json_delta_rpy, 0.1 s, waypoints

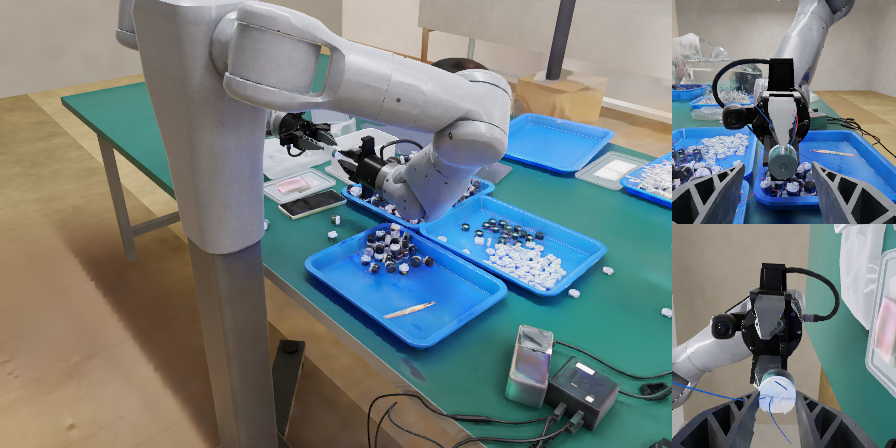R 332 67 158, -1 100 -2, 2 -1 -100, 18. L 335 118 162, 0 -100 -2, -100 0 0, 37. Camera -391 -798 651, 55 66 -51, 77 -63 0

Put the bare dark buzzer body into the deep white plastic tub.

{"right": {"position": {"x": 2.3, "y": 0.1, "z": 2.0}, "rotation": {"roll": 0.6, "pitch": 0.8, "yaw": -0.9}, "grip": 0.00}, "left": {"position": {"x": -0.2, "y": -6.3, "z": -0.5}, "rotation": {"roll": -1.0, "pitch": 0.0, "yaw": 0.1}}}
